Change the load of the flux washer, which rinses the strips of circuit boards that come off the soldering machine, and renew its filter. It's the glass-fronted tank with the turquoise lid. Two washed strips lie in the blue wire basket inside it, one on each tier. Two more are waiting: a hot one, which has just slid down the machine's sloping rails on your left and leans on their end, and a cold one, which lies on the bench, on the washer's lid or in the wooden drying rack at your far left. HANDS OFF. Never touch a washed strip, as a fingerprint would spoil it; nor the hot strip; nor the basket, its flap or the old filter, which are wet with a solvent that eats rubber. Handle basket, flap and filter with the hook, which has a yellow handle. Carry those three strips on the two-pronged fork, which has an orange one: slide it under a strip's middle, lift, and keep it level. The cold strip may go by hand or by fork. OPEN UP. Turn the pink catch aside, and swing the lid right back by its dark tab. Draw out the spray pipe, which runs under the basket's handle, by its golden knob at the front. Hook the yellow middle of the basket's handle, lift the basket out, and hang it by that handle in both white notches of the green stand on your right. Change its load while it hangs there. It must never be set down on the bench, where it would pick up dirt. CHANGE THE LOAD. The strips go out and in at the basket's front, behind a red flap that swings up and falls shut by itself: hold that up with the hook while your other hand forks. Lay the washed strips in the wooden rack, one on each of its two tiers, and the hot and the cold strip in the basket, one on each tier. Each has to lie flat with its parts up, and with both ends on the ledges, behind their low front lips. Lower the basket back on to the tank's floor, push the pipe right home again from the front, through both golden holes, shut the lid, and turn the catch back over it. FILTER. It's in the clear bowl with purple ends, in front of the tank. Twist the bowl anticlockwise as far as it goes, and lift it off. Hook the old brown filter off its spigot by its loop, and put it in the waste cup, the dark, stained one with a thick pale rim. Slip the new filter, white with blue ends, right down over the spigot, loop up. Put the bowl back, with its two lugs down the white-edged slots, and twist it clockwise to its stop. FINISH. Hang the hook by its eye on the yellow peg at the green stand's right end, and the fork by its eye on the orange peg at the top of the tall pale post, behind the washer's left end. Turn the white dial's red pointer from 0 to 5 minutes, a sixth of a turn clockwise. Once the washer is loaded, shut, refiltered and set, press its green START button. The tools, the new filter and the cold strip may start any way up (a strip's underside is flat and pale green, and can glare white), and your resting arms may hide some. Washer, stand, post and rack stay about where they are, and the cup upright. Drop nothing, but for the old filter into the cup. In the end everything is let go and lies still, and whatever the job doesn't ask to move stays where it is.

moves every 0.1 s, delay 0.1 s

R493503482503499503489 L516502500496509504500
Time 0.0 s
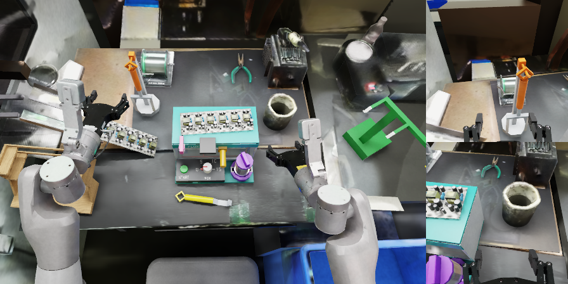C566 R555687332486560579598500518071e586674206 L439661354511530595599499489070e423680227

R486505464505497506489 L533505500492518508500
R481515452504496505493 L536502502491521510500
R480520453505496504500 L534501503490521511500
R467521463505501502500 L530500503490521511500
R459520473505507500500 L527499503490521512500
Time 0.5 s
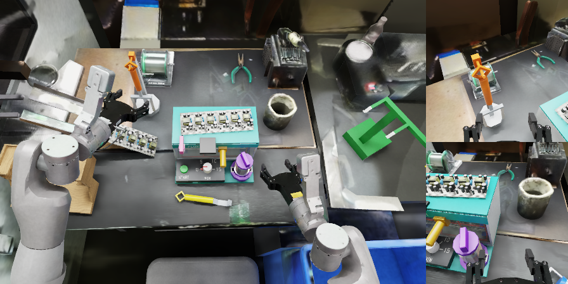C566 R548689317480548585598504521061e586670188 L455664354535547581590506458070e412672237

R448513491505513500500 L525500502490520513500
R448513502504517498500 L525500501491519513500
R463504506503509500500e466515513 L528501498491519513500e485446539
R481501503e494506509 L530501497490519513500e494444540
R500498502 L532499497490519515500
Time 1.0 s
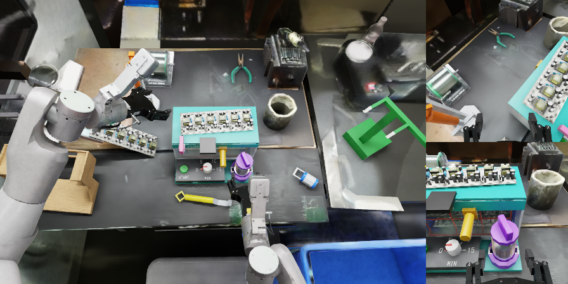C566 R529695313498542591600500503061e569673184 L471667353549570553566510426070e403649256

L535498498491518515500
L539498498491517516500
L537499499491516518500
L537501498492517518500
L535504498493517518500
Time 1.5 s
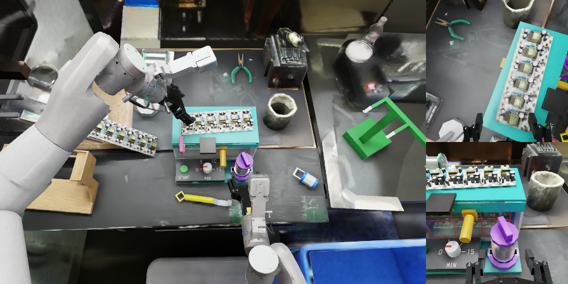C566 R529694313497542591600500503061e570674185 L489669350540589522537507407070e416624275

Re506500504 L535513495493518516500e565459517
Re507500504 L536517493492520513500e571470509
L517511498496512508500
L505502501500503503500
L498499502
